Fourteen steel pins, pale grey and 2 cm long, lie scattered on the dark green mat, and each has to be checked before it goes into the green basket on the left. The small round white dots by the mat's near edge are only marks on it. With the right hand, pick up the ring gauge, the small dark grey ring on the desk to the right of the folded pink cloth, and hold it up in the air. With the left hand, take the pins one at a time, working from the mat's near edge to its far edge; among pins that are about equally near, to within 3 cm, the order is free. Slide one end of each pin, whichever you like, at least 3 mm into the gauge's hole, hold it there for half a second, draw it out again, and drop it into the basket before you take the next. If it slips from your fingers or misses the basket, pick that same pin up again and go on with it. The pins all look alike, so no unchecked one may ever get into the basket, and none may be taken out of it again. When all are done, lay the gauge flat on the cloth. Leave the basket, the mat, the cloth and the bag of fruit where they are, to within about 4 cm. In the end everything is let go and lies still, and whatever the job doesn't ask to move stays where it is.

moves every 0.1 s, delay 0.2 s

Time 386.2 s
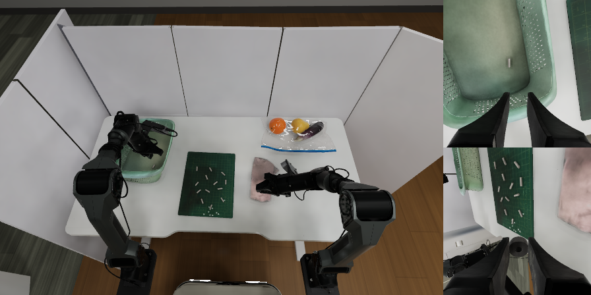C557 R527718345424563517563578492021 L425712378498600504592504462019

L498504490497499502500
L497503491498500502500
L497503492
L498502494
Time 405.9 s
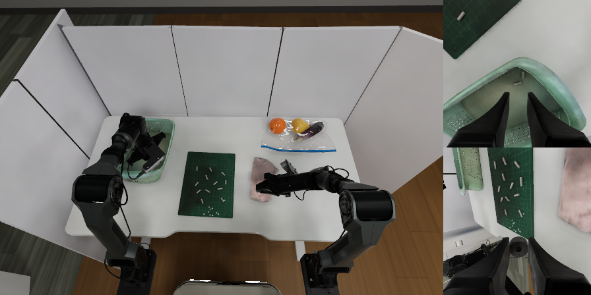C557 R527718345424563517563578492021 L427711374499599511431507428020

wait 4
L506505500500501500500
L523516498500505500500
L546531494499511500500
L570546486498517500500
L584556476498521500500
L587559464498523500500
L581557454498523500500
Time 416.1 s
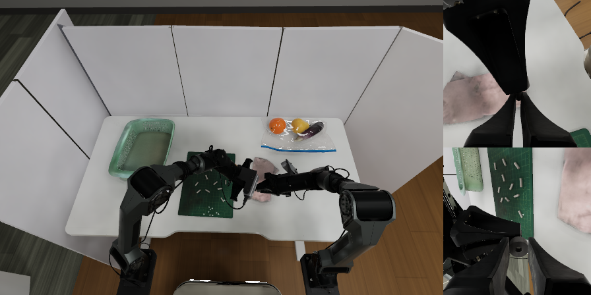C557 R527718345424563517563578492021 L526723346558581492467515407005

L500498497494491500500
L500499498498496500500
hold
hold
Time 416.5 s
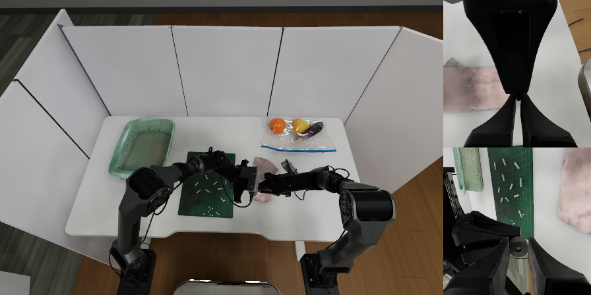C557 R527718345424563517563578492021 L526723345558581492479506402005

hold
hold
hold
hold
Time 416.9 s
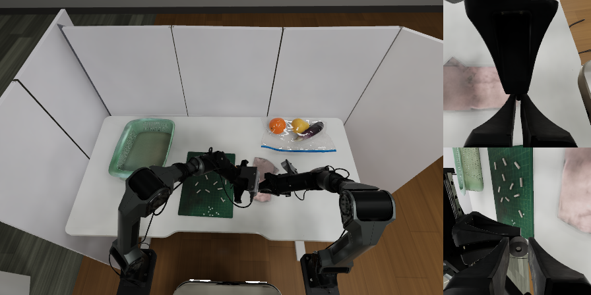C557 R527718345424563517562578492021 L526723345558581493480506402005

hold
hold
L497502500
L493505501
L482510504501501501500
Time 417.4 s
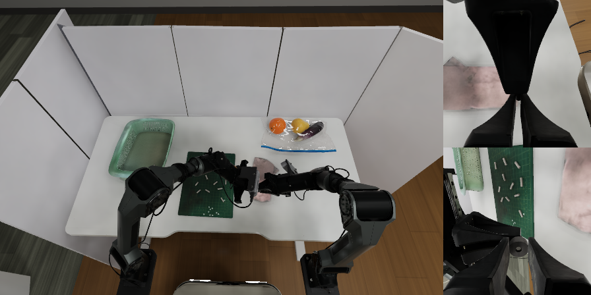C557 R527718345424563517562578492021 L526723345558581493481506402005

L472515508501503502500
L463512513503504505500
L460505517504505507500
L459499520505505508500
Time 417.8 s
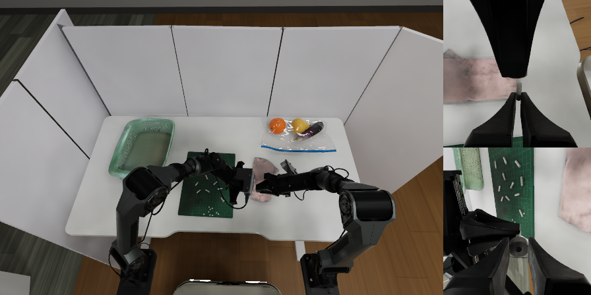C557 R527718345424563517563578493021 L520726345557582493479506402005

L457498520505506509500
L456497520505506509500
L457497520505507509500
L457496522506507509500
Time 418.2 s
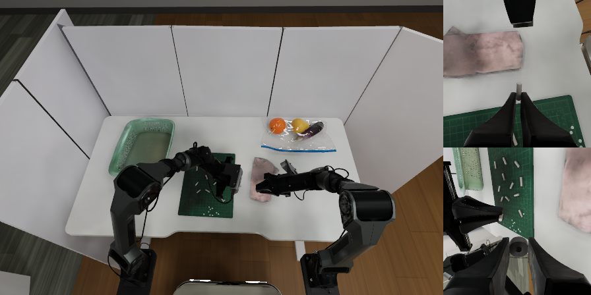C557 R527718345424563517563578493021 L507726351551586493474508404005

L457495523506507509500
L457495523506506509500
L457495523506506509500
L457495522506507509500
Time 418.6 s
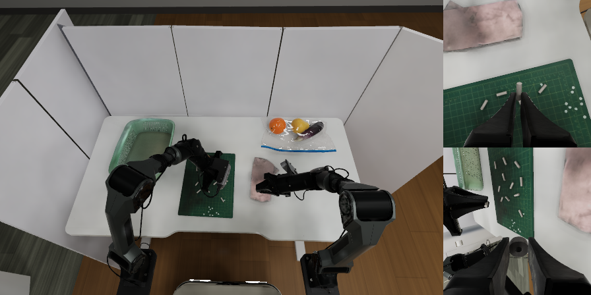C557 R527718345424563517563578493021 L494724356542591494467510406005

L457495522506507509500
L456495522506507509500
L456495523506506509500
L455495523506506509500
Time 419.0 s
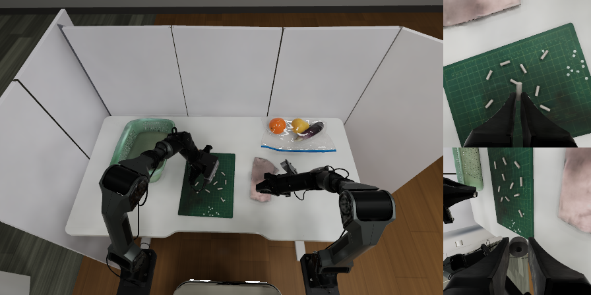C557 R527718345424563517563578492021 L480723363533595497459511410005

L455495522506507509500
L455495522506507509500
L455495522506507509500
L455495522506506510500
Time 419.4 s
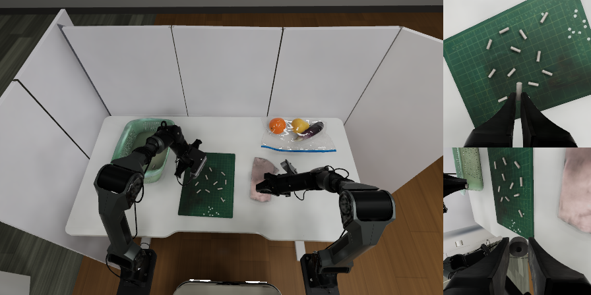C557 R527718345424563517563578492021 L468722369525597500453513413005

L454495522505506510500
L454497521505506510500
L454498521505507510500
L453501520505506510500
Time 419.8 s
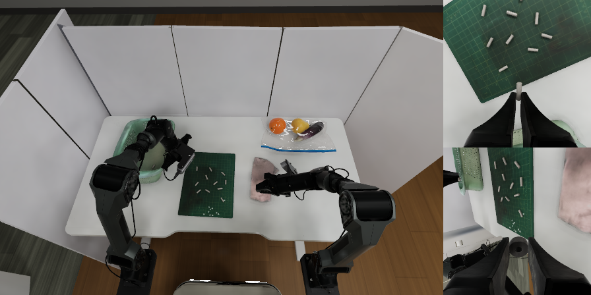C557 R527718345424563517563578492021 L455720376517598505446514417005

L453502520504506510500
L453504520504506510500
L453504521504506510500
L453504521504507510500
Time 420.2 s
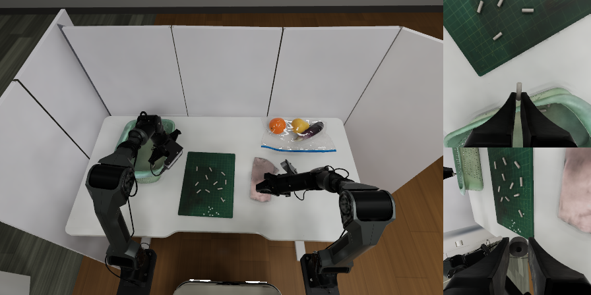C557 R527718345424563517563578492021 L442718382509599510440514421005

L453504521504507510500
L453503522503505508500
L453503522502503505500
L458503519501501503500
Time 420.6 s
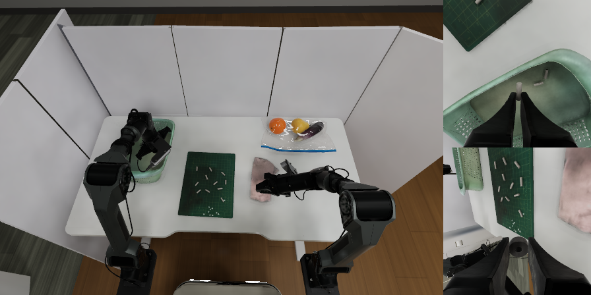C557 R527718345424563517563578492021 L428719387501599514434511426005

L464504515
L477504508
L487504504
L499499498499501501516
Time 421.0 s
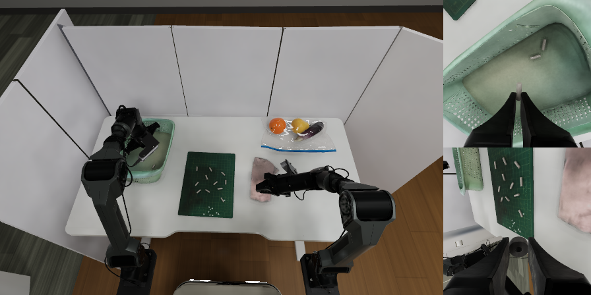C557 R527718345424563517563578492021 L417718393499599516433511427005

L507494494499500501516
L517487488499500501509
L525481484
L517486487
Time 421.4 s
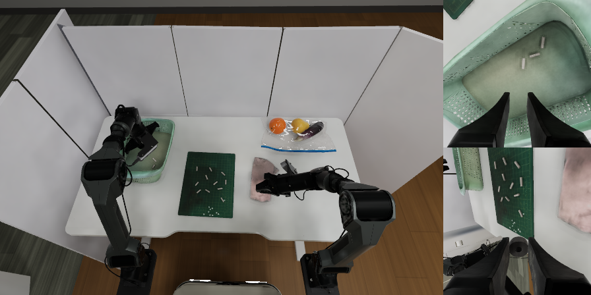C557 R527718345424563517563578492021 L419717392499599516432511427019

L506494493
L497500497
L494502498
L494502499
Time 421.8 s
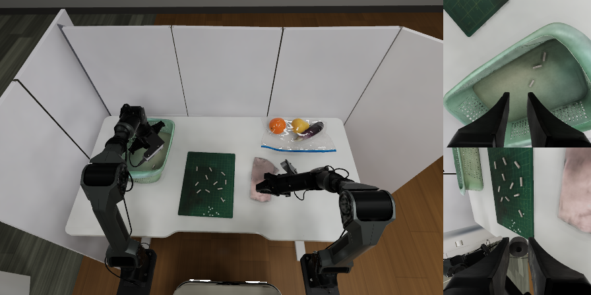C557 R527718345424563517563578492021 L424713390499599516432512427019

L494502499
L495501499
L496501500
L497501500
hold
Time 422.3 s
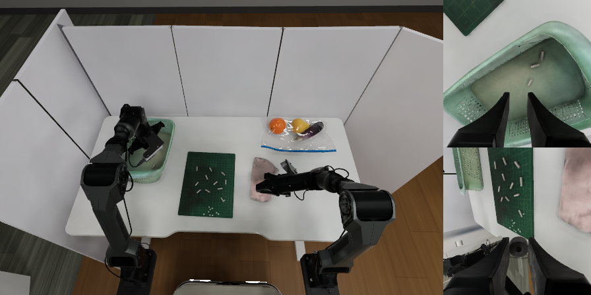C557 R527718345424563517563578492021 L423713389498599516432510427019

hold
L505503500
L521510499499502499500
L544519496498504499500
L570530490497508499500
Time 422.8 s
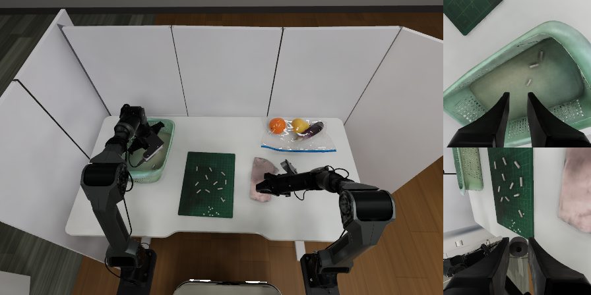C557 R527718345424563517563578492021 L424713389498599515433510427019

L590538482497509498500
L600542470496510498500
L602544458496510499500
L599544446496510500500
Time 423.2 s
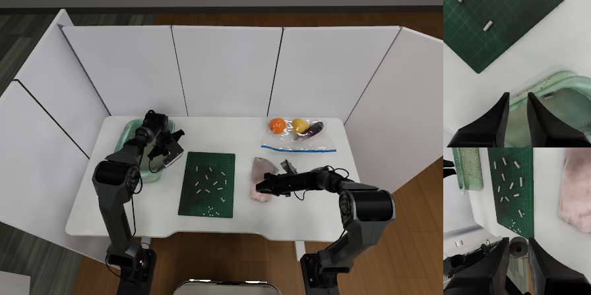C557 R527718345424563517563578492021 L445722384499599511427507432019

L590543438496510500500
L576539436497509501500
L561534439498508501500
L545526449499506501500
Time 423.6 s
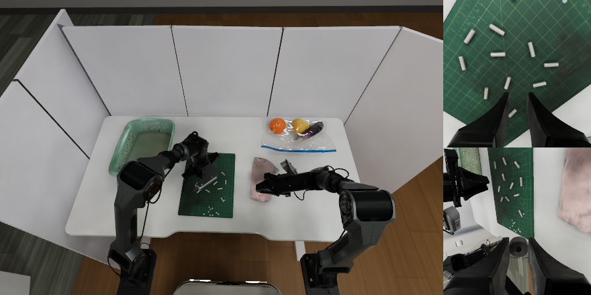C557 R527718345424563517563578492021 L479737362499600505418502443019

L528518466499504500500
L514510483
L506505494
L503503498
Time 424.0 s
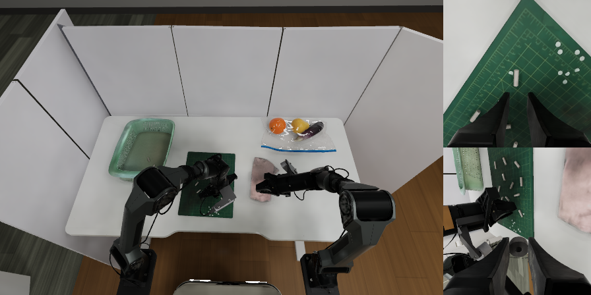C557 R527718345424563517563578492021 L490743349498600503415500447019

L503503498
L503503498
L503503498
L503503498
L502502498
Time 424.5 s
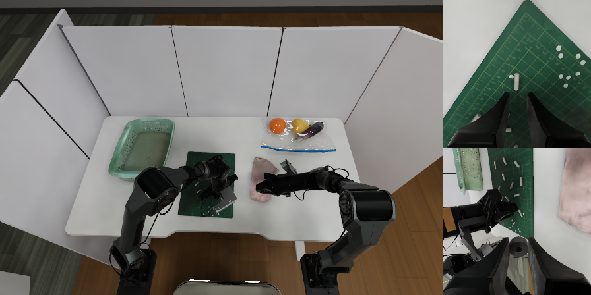C557 R527718345424563517563578492021 L490743349499600504415501447019

hold
hold
hold
hold
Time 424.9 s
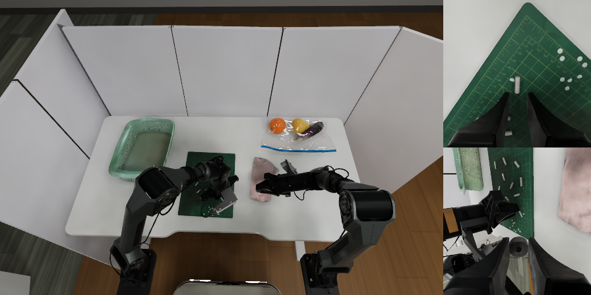C557 R527718345424563517563578492021 L491744349499600504415501448019

L501503500
L501506499
L502508499
L502507499
L501504500
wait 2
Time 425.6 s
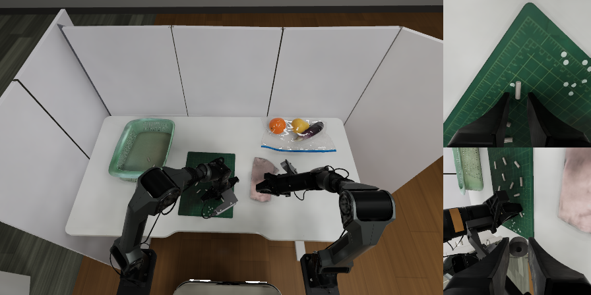C557 R527718345424563517563578492021 L491746348499600504415501448019

hold
L500500500500500500494
L500500500500500500494
L500500500500500500490
L500500500500500500492
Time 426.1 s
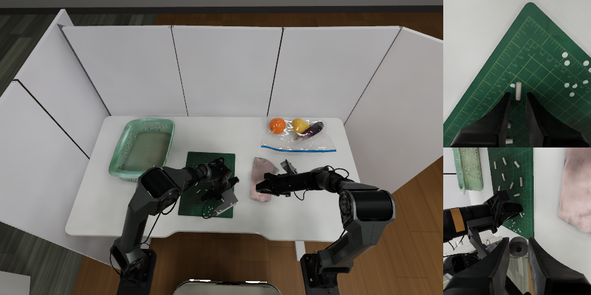C557 R527718345424563517563578492021 L491747348499600504415501448016

L500500500500500500494
L500500500500500500495
hold
hold
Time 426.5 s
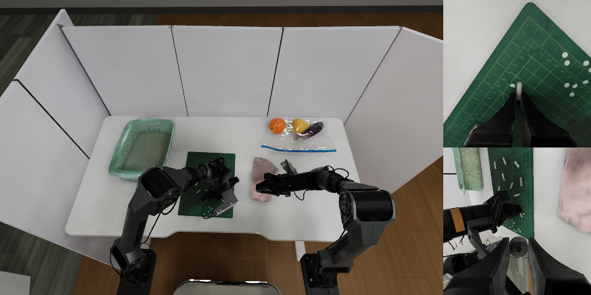C557 R527718345424563517563578492021 L491747348499600504415501448005

L502488500499498496504
L504476500498496492500
L512470501496494486500
L519468503495492481500
L525474503494492479500
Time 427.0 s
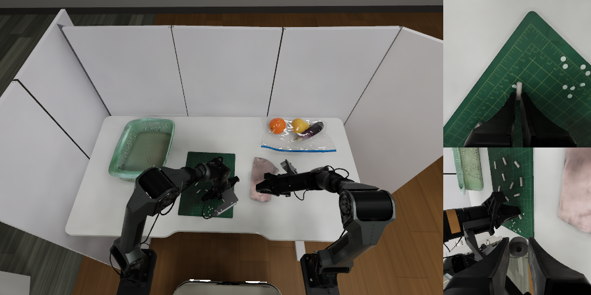C557 R527718345424563517563578492021 L494742348506600502417506444005

L530478504494491478500
L532480505495491477500
L534480507495491476500
L534479506496491476500
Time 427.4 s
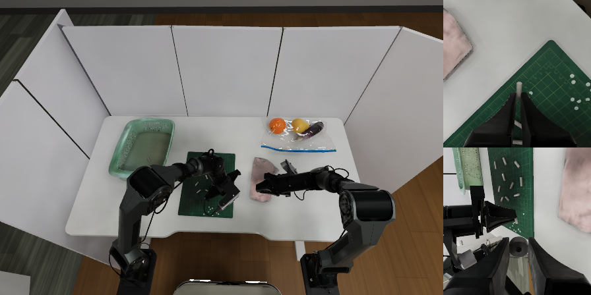C557 R527718345424563517563578492021 L502737347527596494426517435005

L531479505496491478500
L521484504497493484500
L519483504497494485500
L519482503497494485500
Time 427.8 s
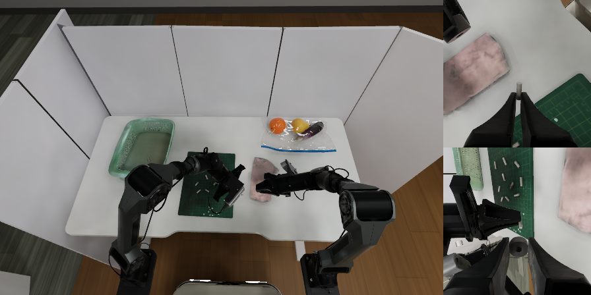C557 R527718345424563517563578492021 L512733347547588493437528428005

L519482503498495489500
L518482503500497493500
L515484502501498497500
L514484502
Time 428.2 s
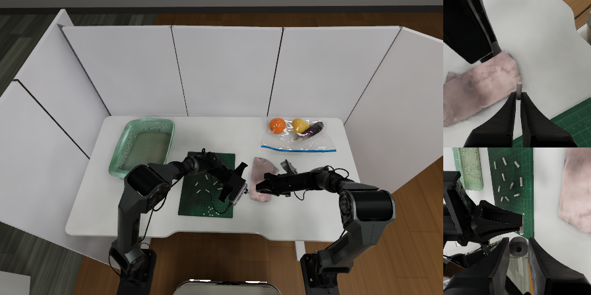C557 R527718345424563517563578492021 L518730347558581493446533423005

L510487502
L506490503
L504491503
L503491504
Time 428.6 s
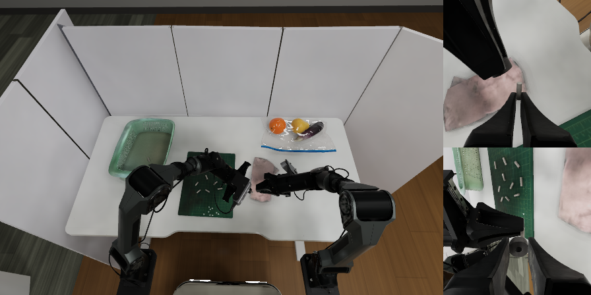C557 R527718345424563517563578492021 L521728347559580493447532422005

L503492504
L503491504
L502493503
L502494502
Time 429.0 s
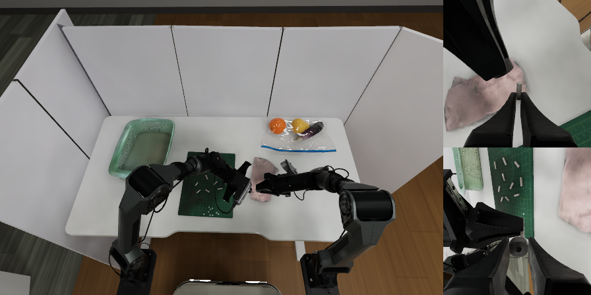C557 R527718345424563517563578492021 L522727347559580494447533422005

L501496501
hold
hold
hold
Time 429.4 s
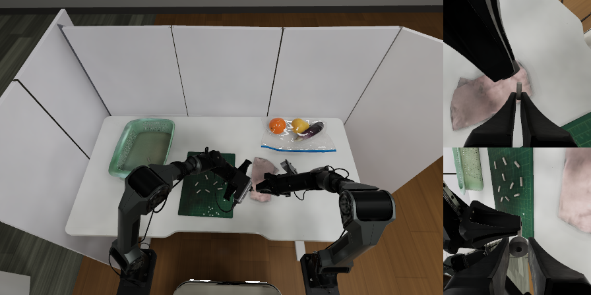C557 R527718345424563517563578492021 L522726348560580495448535422005

hold
L503497498
L506494497
L508493497
L507494497
L506496498
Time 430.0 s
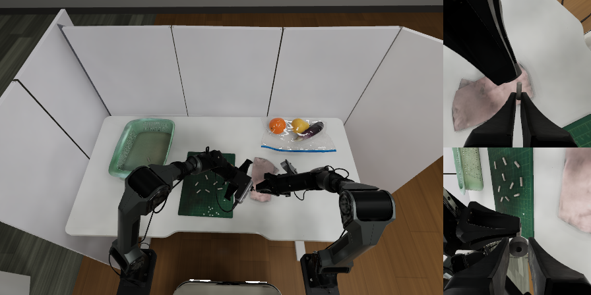C557 R527718345424563517563578492021 L524724348560580495448535422005

L505497498
L504497499
L505497499
L505497499
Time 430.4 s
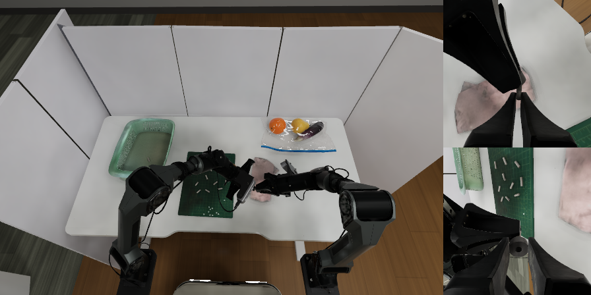C557 R527718345424563517562578492021 L525723348560580495447535422005

L505498499
L504499500
L504499501
L504499502
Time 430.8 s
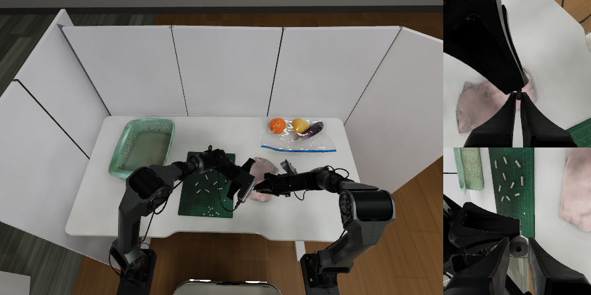C557 R527718345424562517562578492021 L525723348560580495447535423005

L504499503
L504499503497497499500
L503499503495495499500
L502499502491489500500
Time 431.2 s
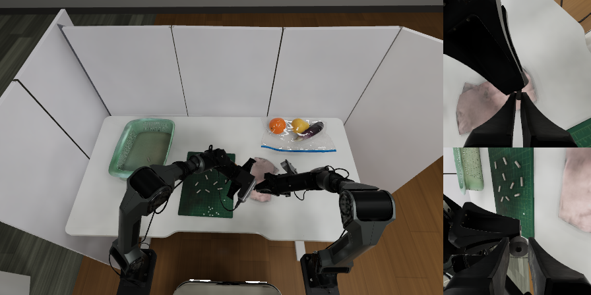C557 R527718345424563517562578492021 L525723348559580495446534423005

L501499500487484500500
L501499498484480501500
L501500497484479501500
L501499495483478501500
